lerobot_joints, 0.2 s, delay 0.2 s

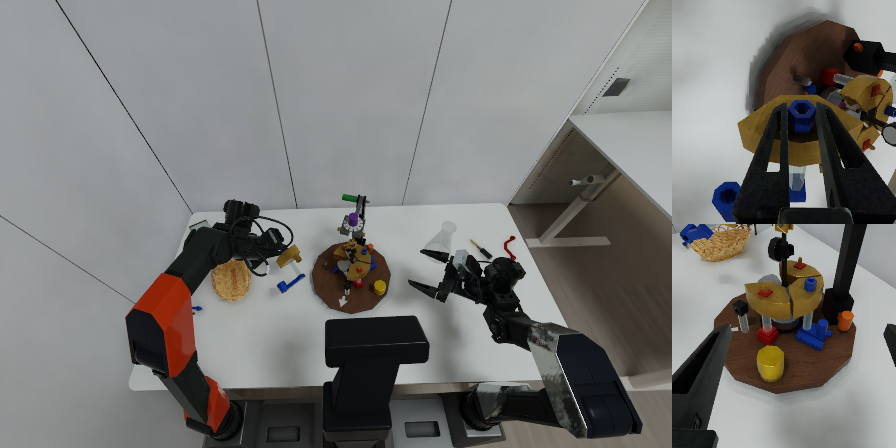R joints 2 80 -23 -49 57 -9, 279 -184 189, 51 85 -10, 86 -51 2, 91. L joints -18 102 -97 49 -16 -50, 355 169 176, 41 -45 -79, 32 -74 59, 16. Camera -75 21 831, 62 0 -79, -3 -100 -2
{"right_j1.pos": 2.0, "right_j2.pos": 79.8, "right_j3.pos": -23.1, "right_j4.pos": -48.6, "right_j5.pos": 56.5, "right_j6.pos": -9.5, "right_grip.pos": 99, "left_j1.pos": -18.4, "left_j2.pos": 101.8, "left_j3.pos": -96.8, "left_j4.pos": 49.3, "left_j5.pos": -16.3, "left_j6.pos": -50.3, "left_grip.pos": 17}

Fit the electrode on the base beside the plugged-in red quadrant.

{"right_j1.pos": 2.0, "right_j2.pos": 79.8, "right_j3.pos": -23.1, "right_j4.pos": -48.6, "right_j5.pos": 56.5, "right_j6.pos": -9.5, "right_grip.pos": 100, "left_j1.pos": -16.3, "left_j2.pos": 105.9, "left_j3.pos": -103.1, "left_j4.pos": 55.2, "left_j5.pos": -25.5, "left_j6.pos": -33.0, "left_grip.pos": 0}
